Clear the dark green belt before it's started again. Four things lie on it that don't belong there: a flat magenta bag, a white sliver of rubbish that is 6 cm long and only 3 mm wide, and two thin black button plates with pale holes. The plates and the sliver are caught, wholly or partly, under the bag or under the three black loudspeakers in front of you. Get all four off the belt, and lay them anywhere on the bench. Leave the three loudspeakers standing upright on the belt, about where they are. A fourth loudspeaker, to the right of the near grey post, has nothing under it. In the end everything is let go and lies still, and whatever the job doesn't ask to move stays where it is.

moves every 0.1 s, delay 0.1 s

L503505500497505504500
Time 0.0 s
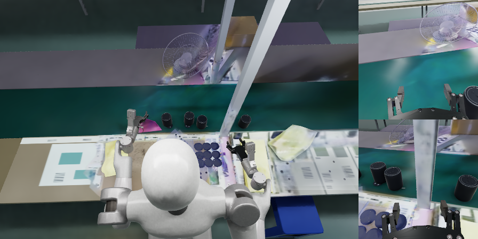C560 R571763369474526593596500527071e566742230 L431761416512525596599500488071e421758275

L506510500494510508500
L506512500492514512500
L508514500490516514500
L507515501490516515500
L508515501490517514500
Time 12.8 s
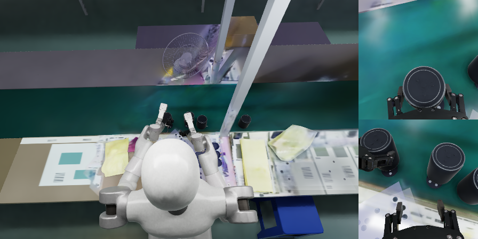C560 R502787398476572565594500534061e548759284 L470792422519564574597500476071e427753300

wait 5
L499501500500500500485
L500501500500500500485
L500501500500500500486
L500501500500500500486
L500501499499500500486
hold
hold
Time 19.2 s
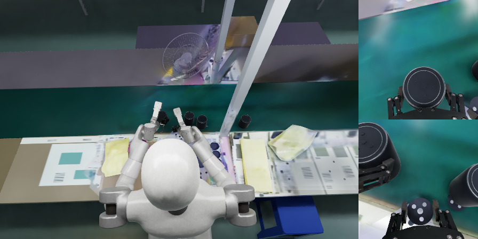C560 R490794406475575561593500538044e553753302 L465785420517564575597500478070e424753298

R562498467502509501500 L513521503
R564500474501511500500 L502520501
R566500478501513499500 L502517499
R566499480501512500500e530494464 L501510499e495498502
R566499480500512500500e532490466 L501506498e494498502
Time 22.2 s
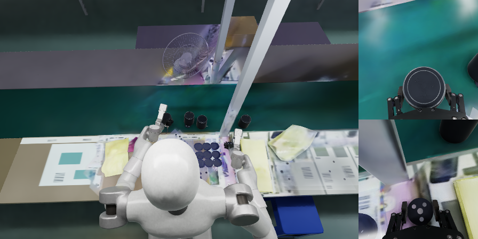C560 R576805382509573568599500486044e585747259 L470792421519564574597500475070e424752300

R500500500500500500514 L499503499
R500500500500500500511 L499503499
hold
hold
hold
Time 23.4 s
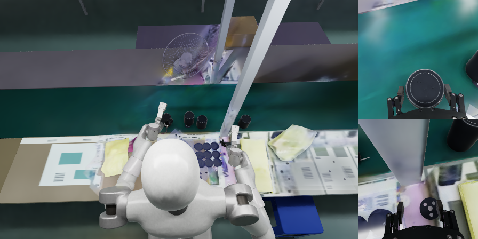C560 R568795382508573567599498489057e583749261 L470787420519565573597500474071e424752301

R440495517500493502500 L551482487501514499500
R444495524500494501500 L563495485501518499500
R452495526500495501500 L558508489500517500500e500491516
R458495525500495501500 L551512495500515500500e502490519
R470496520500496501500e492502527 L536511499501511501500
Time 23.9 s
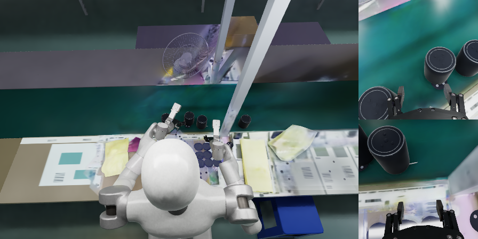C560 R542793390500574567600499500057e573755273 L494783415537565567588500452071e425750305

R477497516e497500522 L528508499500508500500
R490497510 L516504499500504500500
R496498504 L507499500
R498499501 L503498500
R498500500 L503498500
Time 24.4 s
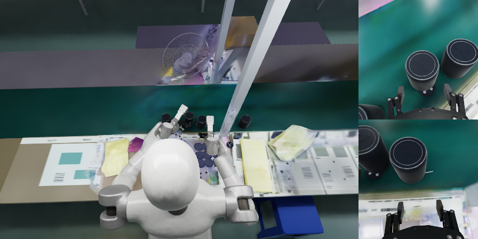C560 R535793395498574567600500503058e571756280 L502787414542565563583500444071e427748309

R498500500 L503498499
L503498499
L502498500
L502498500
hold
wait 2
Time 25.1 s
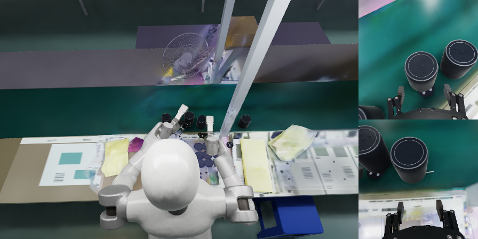C560 R535793395498574567600500503058e571756280 L503786414543565563583500444071e428747310

hold
L505509509
L510518518
L511518519
L510512517
L509506516
L509504515
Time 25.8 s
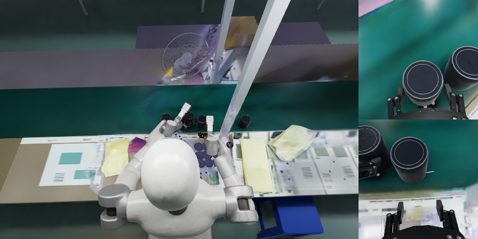C560 R535793395498574567600500503058e571756280 L508792422543564563583500444071e434744315

L505502509
L501501503e498495506
Le495497503
L497502500
L498502500
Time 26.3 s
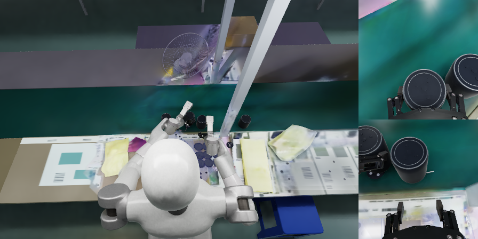C560 R535793395498574567600500503058e571756280 L510793425543564563583500444071e436741319

L498502500
hold
hold
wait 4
L500500500500500500484
L500500500500500500484
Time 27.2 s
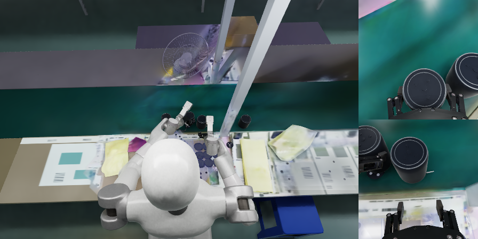C560 R535793395498574567600500503058e571756280 L510793425543564563583500444070e435742319

L500500500500500500486
L500500500500500500486
L500500500500500500486
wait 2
L493486495
L486472489
L476465483501499499490
Re509497503 L470468477501497498490
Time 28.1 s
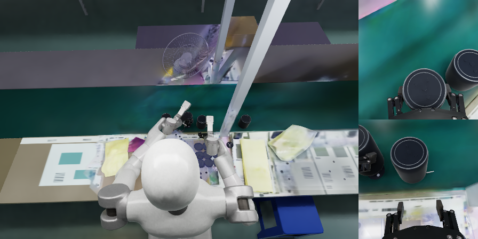C560 R535793395498574567600500503058e569756282 L504785420542565563583500444070e428744314

R486500505499501500500e495500511 L457480469501495499490
R476500510499502498500 L450486463501494499490
R454499514498504501500 L451491463501493500490
R446500517496505502500 L457491467501494499490
R445500526496505502500 L469492475501496499490e475501472
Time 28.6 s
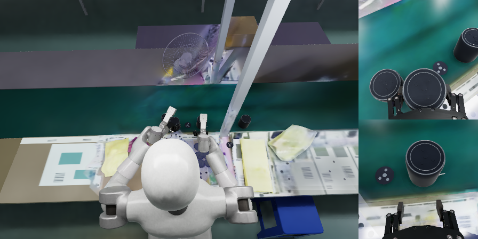C560 R524794399503576564600499497058e561757288 L483780405536565567588500453070e414750299

R453501534496506502500e460488547 L475494483501497500490e479498481
R469503538497505502500e477483547 L489494492
R485502540499503500500 L497496498
R493502531499503500500 L501495501
R494501524499502500500 L501495502
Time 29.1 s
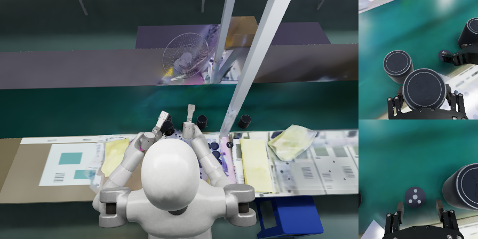C560 R508797415507580559599500489058e545752307 L475779399534565568590500456070e407750291

R496500513e500490517 L501495502
R499498505e504495509 L501495502e496497503
R504499501 L501496502e496497503
R504501500 L500497501
R502501500
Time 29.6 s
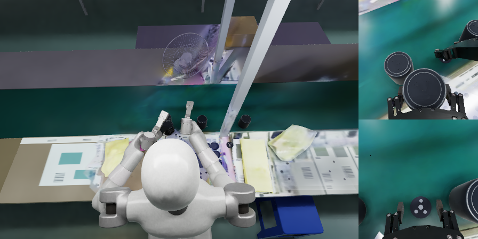C560 R506797420507581559599500488058e543749313 L475778399534565569590500456070e406750291

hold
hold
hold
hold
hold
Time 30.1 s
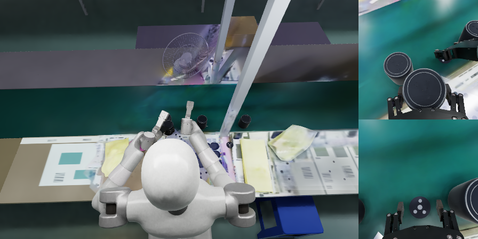C560 R507797420507581559599500488058e544749313 L475778399534564569590500456070e406750291

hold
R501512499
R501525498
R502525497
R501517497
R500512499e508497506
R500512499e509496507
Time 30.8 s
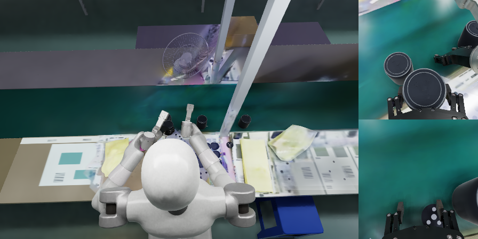C560 R507805419507581559599501488058e545749312 L475778399534564569590500456070e406750292

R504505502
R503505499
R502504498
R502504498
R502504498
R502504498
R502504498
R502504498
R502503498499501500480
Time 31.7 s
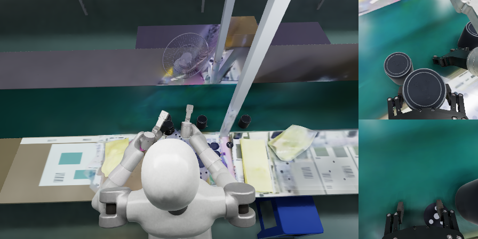C560 R507806420507580559599500488058e547748314 L475778399534564569590500456070e406750292

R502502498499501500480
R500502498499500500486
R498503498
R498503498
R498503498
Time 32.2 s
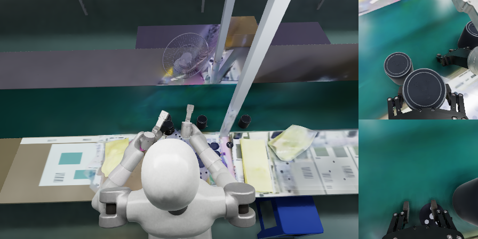C560 R508806420508580559599499487039e546748314 L475778399534564569590500456070e406750292

R498503498
R498503498
R498503498
R498503498
R498495497499501501500
R498487497499502501500
R503483496499511501500
R508484493499519501500
R506492490499518502500e487500499
R505498489499515502500e493499500
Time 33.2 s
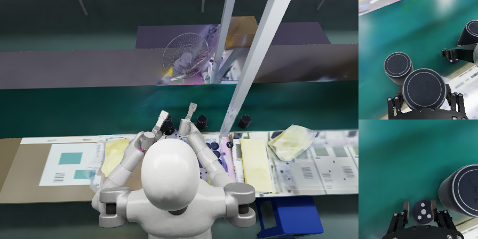C560 R512801418519581555595499469039e542748314 L475778399534564569590500456070e406750292

R505499495500508500500
R498500499
R497500500
R497499500
R497499500
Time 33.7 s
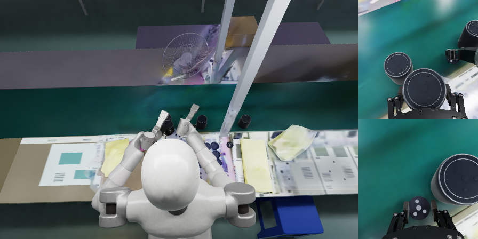C560 R513800416524582553591499459039e541748314 L475778399534564569590500456070e406750292

R498499500
hold
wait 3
R500508499500500501518
R500516498500500501518
R503517497499500499512
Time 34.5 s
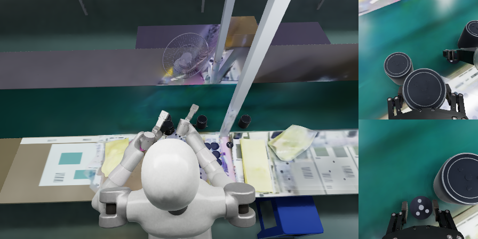C560 R512802416523581553591501459049e541748314 L475778399534564569590500456070e406750292

R503513498
R502510500
R501509501e506497505
R501505500e506497505
R504503500
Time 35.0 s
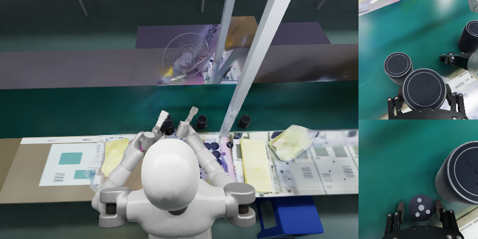C560 R512807416523582553591501459056e541748314 L475778399534564569590500456070e406750292

R504503499
R504503499
R504503499
R504503499
R504503499
R503503499
R503503499
R503503499
R503502499499501500482
R503502499499501500482
R501502499500500500488
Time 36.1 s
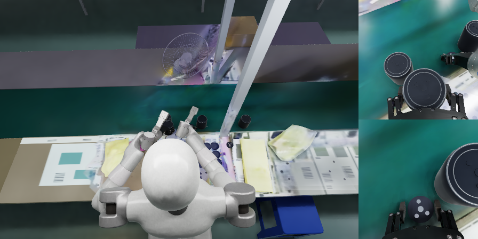C560 R513807416524581553591500459048e542747315 L475778399534564569590500456070e406750292

R500502499500500500495
R500502498499500500494
R500502498499500500494
R500502498499500500504
R500502498
R500502498
R500502499
R499498499
R498493499
R497485499
R495477501
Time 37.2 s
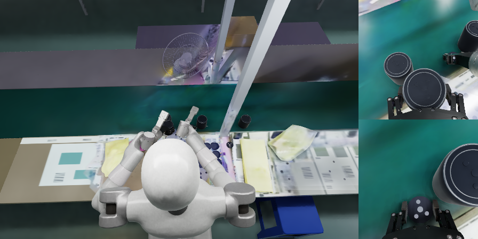C560 R513806415524582552591499459044e543748314 L475778399534564569590500456070e406749292

R494473491502498501500
R495470481503497501500e513509487
R507481462505490499500e537520465 L514502512500502500490e503495518
R518488450509482497500 L529504523500504500490e512493531
R539499449506485497500 L541504533500505500490
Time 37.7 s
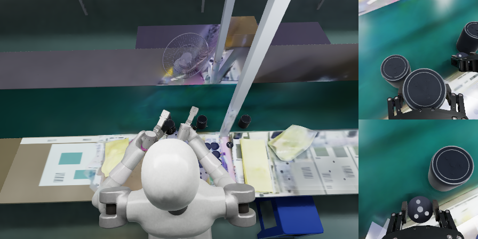C560 R513793406518578559595502469044e551751306 L478779402535564568589500454070e408748296

R554502456502491497500e556506444 L548506537500506500490
R563501466501496498500e548499447 L550506540500507500490
R562503466499498500500 L548506540500508500490
R564501468 L536512532500505500490
R565499470500499498500 L525519524
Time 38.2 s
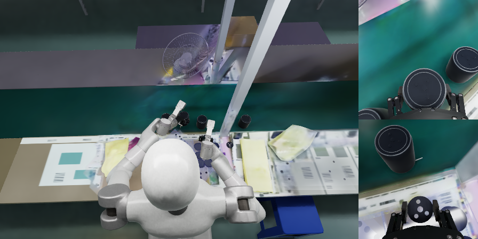C560 R541793385511576564598501482044e581750278 L503783422544564564583499444070e424742316

R564500469500498498500e545468454 L515524515
R564501468e542462454 L511522510
R561503468498498499500 L504518505
R559503470498498498500 L502515501
R541516478 L500508500
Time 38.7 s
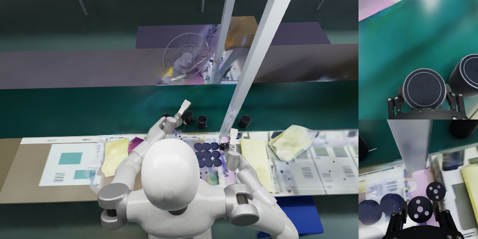C560 R572792372509576565599501485044e600735260 L507793426543564563583500444070e432739321

R521529485 L501503499
R507531493 L501502499
R502526498 L501502499
R498514501 L501502499e497496503
R498503502e495505497 L500502499e496496503
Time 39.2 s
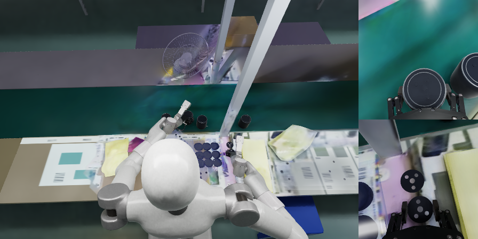C560 R577804368510577563599499486044e604729256 L508793426544564563583499444070e433739321

R498499501 L498502500
L497501500
L498501500
hold
hold
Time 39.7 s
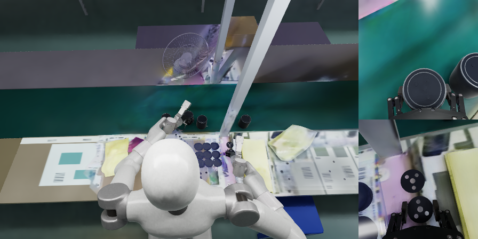C560 R577805368510577563599499486044e603730256 L508793426544564563583499444070e432738322

hold
hold
hold
hold
R500500500500500500515 L499501499500500501514
R500500500500500500515
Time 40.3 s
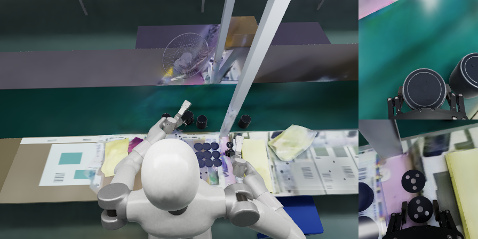C560 R577805368510577564599500486046e603730256 L508793426544564563583500444070e432738322

R500500500500500500511
hold
hold
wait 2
R499484501
R499468501
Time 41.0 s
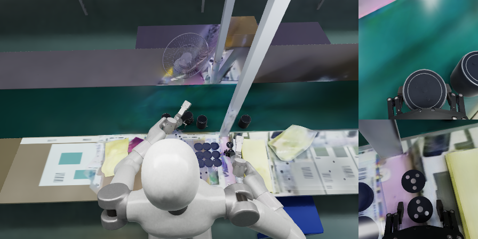C560 R577804368510577563599500485058e602731256 L507793426543565563583500444070e431738322

R483470516 L501486500
R465481527 L501472500
R454486536 L508465495501499499500
R456488537502499502500 L514465488502498498500
R466492529 L527481472503496497500
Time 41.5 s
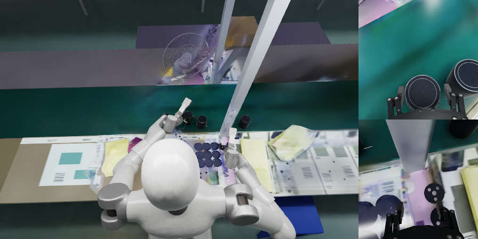C560 R564794377510577563599498486058e597739264 L509783425542564564584501445070e431739321

R474494522 L535496462503494497500
R487497512e486511510 L537510461502495497500
R494498505e492506502 L530515469501496498500e513513484
L522517477500498499500e507506492
L517512484501499499500
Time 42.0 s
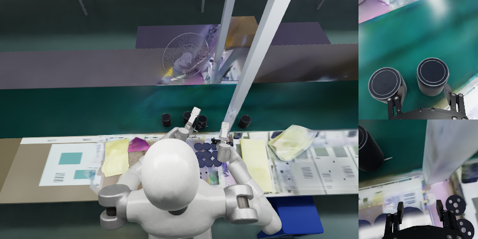C560 R556793384509577564599500486058e590746272 L522784410537560571588500453070e437747312

L508508491
L503505495
hold
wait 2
L505510509
L510518519
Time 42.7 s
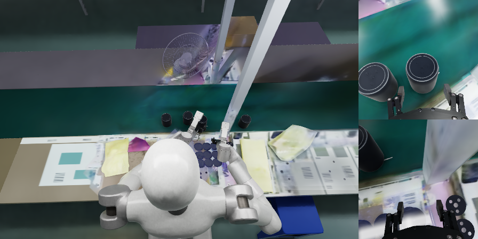C560 R556793384509577564599500486058e590746272 L526787407537559572589500454070e439748311

L511515521
L510509519
L509504517
L509501516e511484517
L505499510e505488513
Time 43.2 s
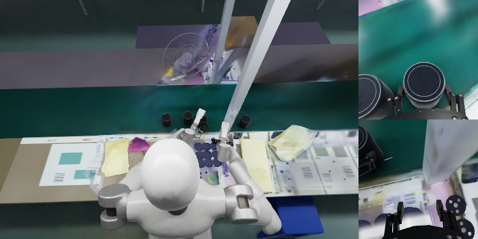C560 R556793384509577564599500486058e590746272 L531794417537559571589499455070e447743316

L501498505
L501498501
L501498501
L501498501
L501498501
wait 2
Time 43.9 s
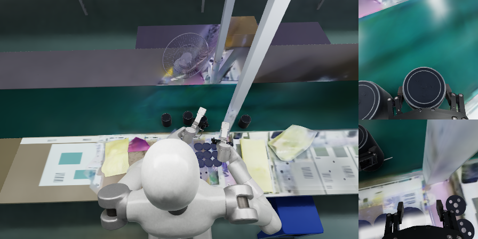C560 R556793384509577564599500486058e590746272 L531793418537559572589500454071e448740319

hold
R500500500500500500464 L500500500500500500485
R500500500500500500464 L500500500500500500485
R500500500500500500475 L500500500500500500486
R500500500500500500493
hold
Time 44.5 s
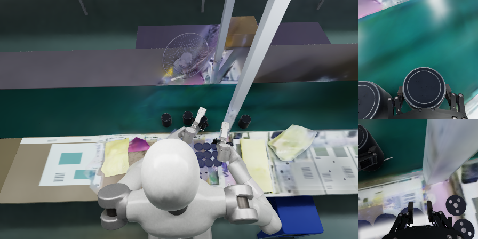C560 R556793384509577564599500486023e590746272 L531793418537559572589500454070e447741319

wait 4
L498488492
L496475483
L492468478
L487468477
R489500511499505501500 L468479478
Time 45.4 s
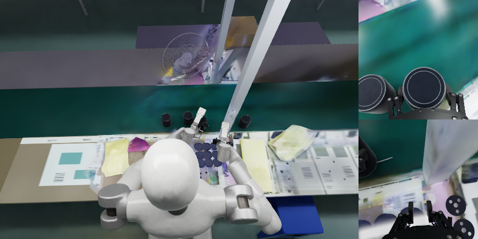C560 R556793384509577564599500486023e588747274 L528784411537560571589501454070e440744316

R479500522498510501500 L452487479500500500490e450508485
R463499536498514503500 L440496481499499501490e444505482
R458499544498517504500 L441495482
R463499542497520505500e422513548 L447496484499500500490
R475501536496521505500e428502543 L453497486
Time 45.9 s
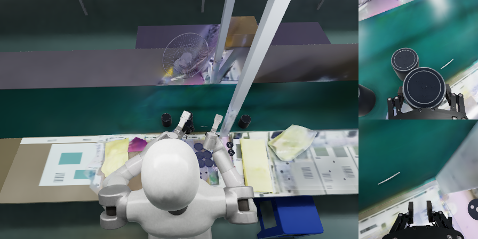C560 R546794397523580555593499462023e567755289 L503780401536561571589500454070e417747307

R480506532496522506500 L466496490
R484506532496522504500 L475498492499499500490
R484506528496519504500 L489497496
R482505525497516505500 L496497499
R491502520498512502500 L500498500
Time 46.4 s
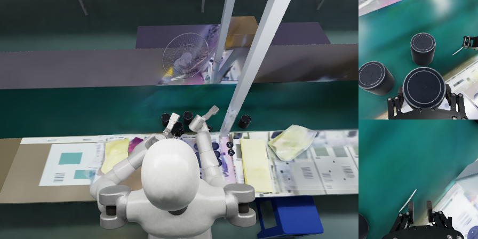C560 R540798412536585538572500430023e537750309 L490779397536562570589500455070e405745301

R494500516498509501500 L499498500
R496500508499505501500 L499498500
R499498504 L499498500
hold
hold
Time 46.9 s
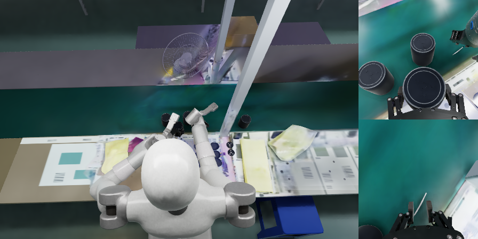C560 R538799417539586532564500423023e532743318 L490779397536562570589500455070e405745301

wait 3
R501509499500505500500
R502518499500510500500
R501517500500509500500
R500511502500506500500
R499509502
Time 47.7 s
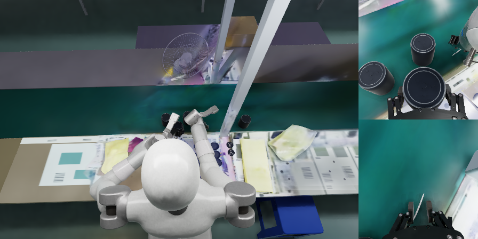C560 R539805416542587527554500416023e532741321 L490779397536562570589500455070e405745301

R499509502
R500506501
R500503500
R500503499
R500503499
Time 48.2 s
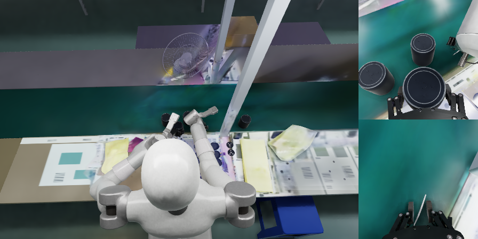C560 R539807417542587527553500415023e532739322 L490779397536562570589500455070e405745301

R500503499
R500503499
R500503499
R500503499
R500503499500500500478
R500504499500500500478
R500504499500500500488
R500503500
R500502500
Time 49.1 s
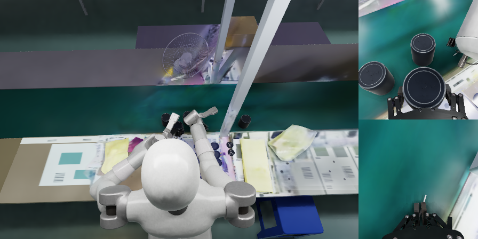C560 R539808417542586527553500415004e532739322 L490779397536562570589500455070e405745301

R500502500e506499503
R500502499e506499502
R501502499
R501502499
R501502499
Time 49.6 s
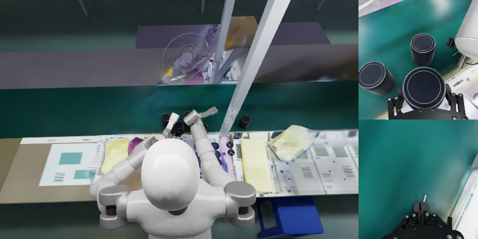C560 R538808417542586527553501415004e534740322 L490779397536562570589500455070e405745301

R501502499
R501502499
R501497499499498500497
R501492499499496500497
R502482497501490499497
R502474495502484498497
R504478491502484497497
R504484488502486498497
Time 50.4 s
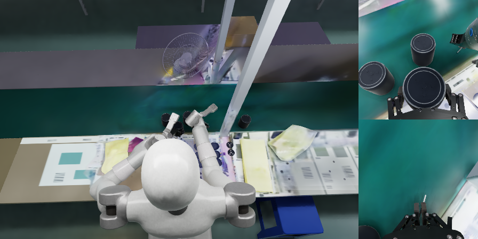C560 R538799415538585536569500428004e536745316 L490779397536562570589500455070e405745301

R503493492501492499497
R503499496
hold
hold
hold
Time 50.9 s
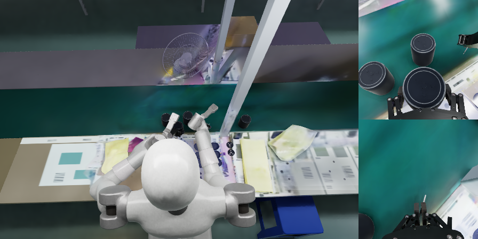C560 R539797413536585539574500433004e538750309 L490779397536562570589500455070e406745302

hold
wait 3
R503498484501494500497 L518501505
R507496468502488499497 L535501510501500500490
R514500448502483498497 L554500512502501499490
R516500438503481497497 L559501515
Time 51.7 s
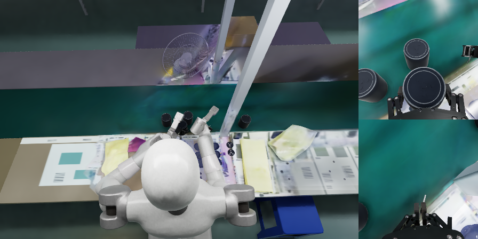C560 R540794406531583546582501443004e543754300 L499779400535561571589500455070e413746305

R526502435502484497497 L563502515501501499490
R532504437500486498497 L562501516
R543503444499492499497e536495437 L549507518
R549504448497497499497e528490443 L539511520501501500490
R549504449497500500497 L521519524
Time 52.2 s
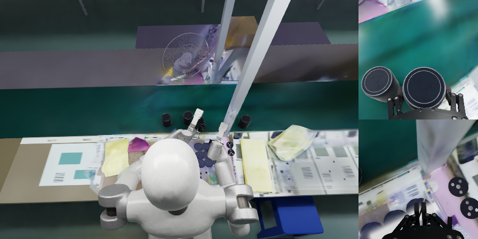C560 R554794378520581555593501464004e563757267 L526781408537559572589500455070e437745315

R549503451497499500497 L512523525
R549504452497499499497 L502521520
R548504453497499499497 L502516512
R532517467496500500497e531469470 L502513506
R519529480496500499497e522480487 L502512503e502494506
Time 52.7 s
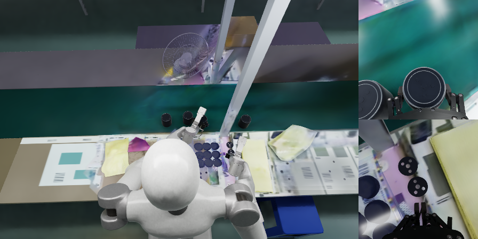C560 R577796355518584552594501465001e578746244 L531792417537559572589500455070e446740320

R508530491497499500500 L501507501e499494507
R503527495497500500500 L499502501
R501515499 L498502501
R500500500 L500500500
R500500500
